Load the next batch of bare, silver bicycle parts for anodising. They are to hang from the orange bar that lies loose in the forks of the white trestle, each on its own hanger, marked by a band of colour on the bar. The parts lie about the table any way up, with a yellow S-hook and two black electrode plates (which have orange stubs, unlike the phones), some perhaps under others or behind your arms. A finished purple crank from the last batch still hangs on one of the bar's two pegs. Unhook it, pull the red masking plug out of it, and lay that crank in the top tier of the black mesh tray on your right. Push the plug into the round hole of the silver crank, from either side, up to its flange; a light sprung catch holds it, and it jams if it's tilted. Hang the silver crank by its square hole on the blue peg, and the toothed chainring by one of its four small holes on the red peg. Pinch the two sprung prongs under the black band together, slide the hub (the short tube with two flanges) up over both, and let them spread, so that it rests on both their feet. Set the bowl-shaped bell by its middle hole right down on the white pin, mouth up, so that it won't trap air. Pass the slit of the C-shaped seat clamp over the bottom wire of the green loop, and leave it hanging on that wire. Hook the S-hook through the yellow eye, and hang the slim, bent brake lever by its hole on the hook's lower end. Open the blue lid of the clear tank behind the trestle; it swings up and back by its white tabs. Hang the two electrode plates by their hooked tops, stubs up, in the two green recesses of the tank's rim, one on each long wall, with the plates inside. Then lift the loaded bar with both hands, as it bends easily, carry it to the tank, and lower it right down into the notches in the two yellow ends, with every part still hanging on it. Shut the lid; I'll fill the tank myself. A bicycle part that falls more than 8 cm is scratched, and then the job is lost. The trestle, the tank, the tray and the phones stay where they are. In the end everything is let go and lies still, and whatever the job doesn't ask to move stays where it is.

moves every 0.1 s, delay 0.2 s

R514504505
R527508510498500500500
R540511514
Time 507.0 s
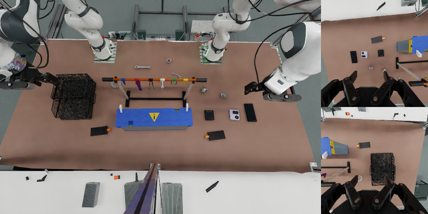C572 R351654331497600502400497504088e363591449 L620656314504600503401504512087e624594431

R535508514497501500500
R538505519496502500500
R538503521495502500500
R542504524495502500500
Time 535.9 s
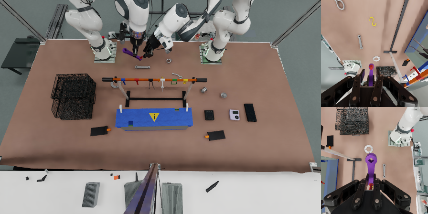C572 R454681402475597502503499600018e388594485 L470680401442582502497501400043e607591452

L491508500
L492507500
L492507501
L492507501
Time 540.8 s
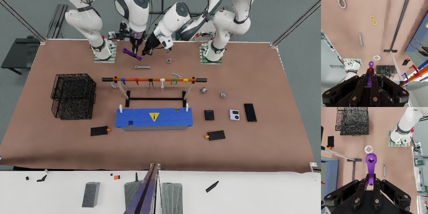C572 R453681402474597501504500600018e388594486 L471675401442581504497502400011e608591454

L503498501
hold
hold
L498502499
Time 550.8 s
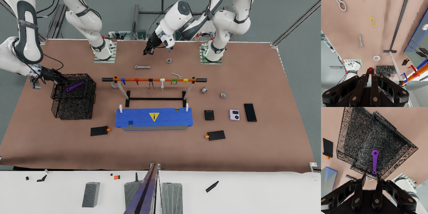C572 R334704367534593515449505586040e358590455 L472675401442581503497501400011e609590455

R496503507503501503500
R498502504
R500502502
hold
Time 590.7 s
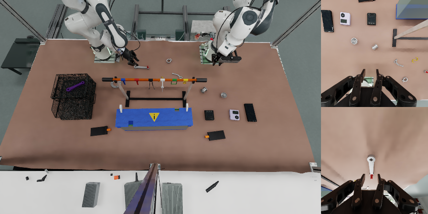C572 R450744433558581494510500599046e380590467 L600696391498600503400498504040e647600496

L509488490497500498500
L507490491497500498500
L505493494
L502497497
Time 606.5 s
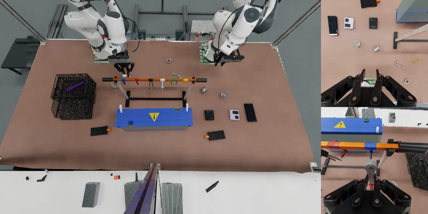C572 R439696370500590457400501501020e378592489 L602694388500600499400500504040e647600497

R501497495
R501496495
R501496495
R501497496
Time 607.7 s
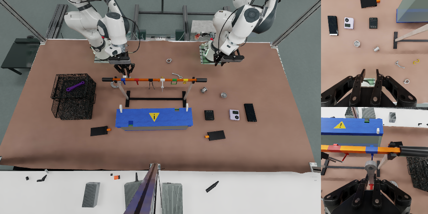C572 R439696368500591458400500501020e379592487 L602694388500600500400500504040e647600497

R500501497
R501501498
R502500499
hold
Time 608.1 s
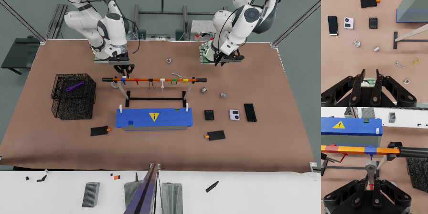C572 R439696367499591458400499501020e379591486 L602694388500600500400500504040e647600497

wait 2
R501501497
R501502495
R501502495
R502502496
R502501498
R502501499
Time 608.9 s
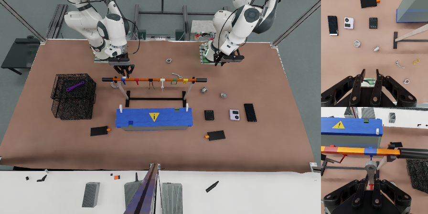C572 R438696366499591458400499501020e379591485 L602694388500600500400500504040e647600497

R502500499
R502500499
hold
R501501498
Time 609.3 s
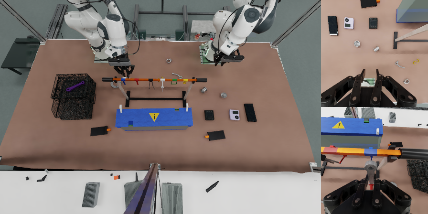C572 R439696366499591458400500501020e379591485 L602694388500600500400500504040e647600497

R500503496
R499502496
R499502497
hold
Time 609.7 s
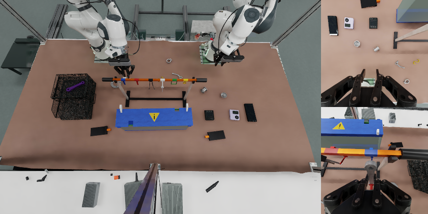C572 R439697365500590457400500501020e379591484 L602694388500600500400500504040e647600497

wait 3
R501501497
R500502495
R500503493
R500503494
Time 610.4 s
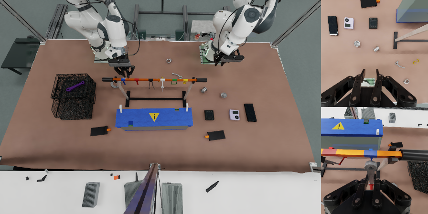C572 R439697365500590457400500501020e380591483 L602694388500600500400500504040e647600497

R501502496
R501502498
hold
hold
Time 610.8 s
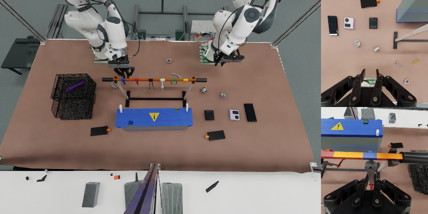C572 R439698363500591457400500501020e380591481 L602694388500600500400500504040e647600497

hold
R500501497
R500502494
R500503492
R501503494
R501503496
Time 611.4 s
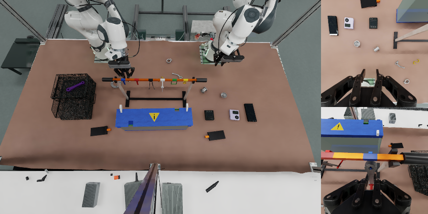C572 R439698362499590457400500501020e380591480 L602694388500600500400500504040e647600497

R501502499
hold
hold
hold
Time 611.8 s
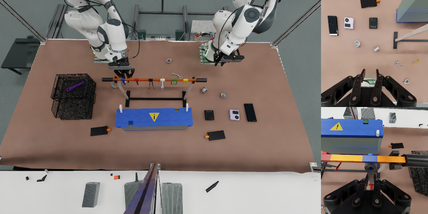C572 R439699361500591458400500501020e380591479 L602694388500600500400500504040e647600497

hold
R500501500
R500501500
R500502500500500499516
R500502500500501500516
R500502500500501500516
R499502500500500500509
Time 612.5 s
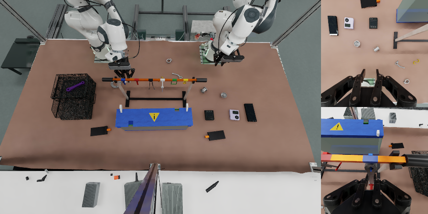C572 R439699361500590457400501501026e381591479 L602694388500600500400500504040e647600497

R499502501
R499502501
R499502501
R499502501
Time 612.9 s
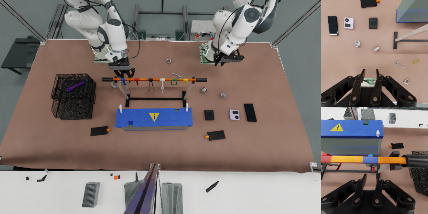C572 R439699361500590457400501502036e381591478 L602694388500600500400500504040e647600497

R499502501
hold
hold
R499489506
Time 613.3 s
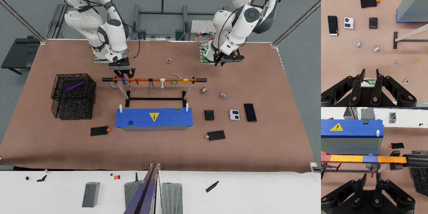C572 R439699361500590457400501502036e381590478 L602694388500600500400500504040e647600497

R498477510
R498455518
R498435526
R497441525
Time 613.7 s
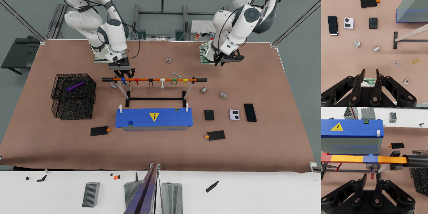C572 R439698361501591458400501501036e380591481 L602694388500600500400500504040e647600497

R497455522
R496475518
R496489514
R496495511
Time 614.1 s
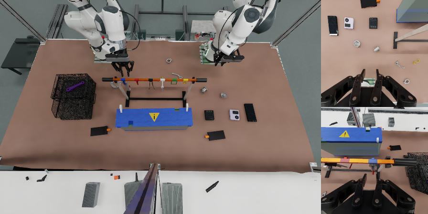C572 R440684365500590456400500501036e378592488 L602694388500600500400500504040e647600497

R496497511
R496496510
R496495508
R497495505
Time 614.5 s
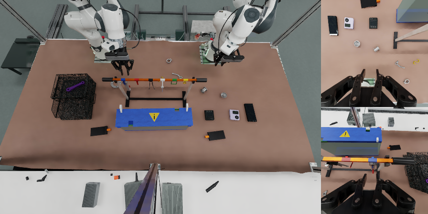C572 R440684366500591458400501501036e378592491 L602694388500600500400500504040e647600497

R498497503
hold
hold
R500502499
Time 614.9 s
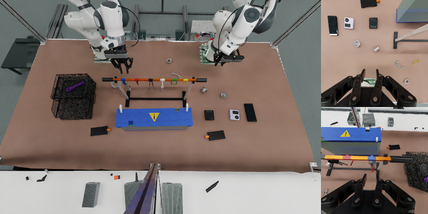C572 R439682368500590457400500501036e377593493 L602694388500600500400500504040e647600497

R501502498
R502501498
R502501498
R502501498
R502501498
R502501498
R502501498
R502501498 L499513495501508500500
R502501498 L497526490501515500500
R502501498 L496538485500521500500
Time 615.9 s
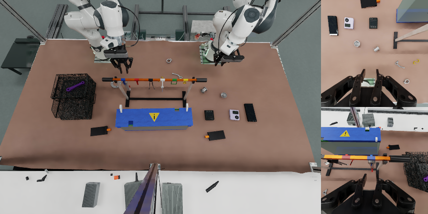C572 R438682368500590457400500502036e377593494 L602694388500600500400500505040e647599495

R502501498 L496547481499524500500
R502501498 L497551480499526499500
R502501498 L498551480499526498500
R502500498 L498550480498526498514
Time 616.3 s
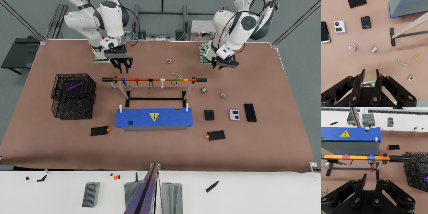C572 R438683368500590457400500502036e377593494 L600704384498600501404498526040e646596487

R502500498 L498549480498526498514
R502499498 L498548481498527499513
R501499498 L498548482498527499500
L500534487498520499500
